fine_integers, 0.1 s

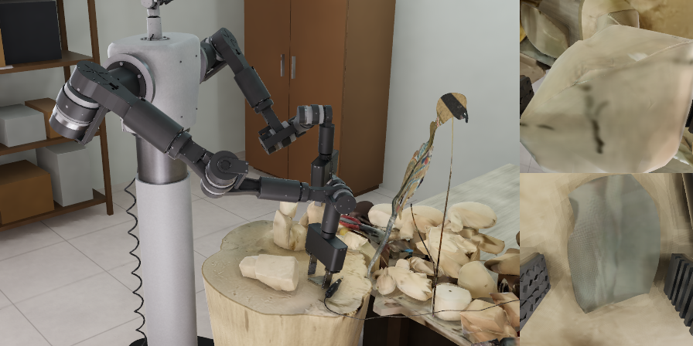R 565 -126 13, -15 0 -99, 75 -65 -12, 68. L 502 140 155, -4 8 -100, -9 -99 -7, 80. Camera 948 -1675 914, -32 88 -34, 94 34 0
56476,-12578,1308,-27903,-12783,2066,6774,50211,14046,15476,-30610,1420,622,8000

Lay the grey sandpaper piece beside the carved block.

56490,-12589,1000,-27894,-12761,2166,6705,50182,14041,15497,-30615,1415,629,8000
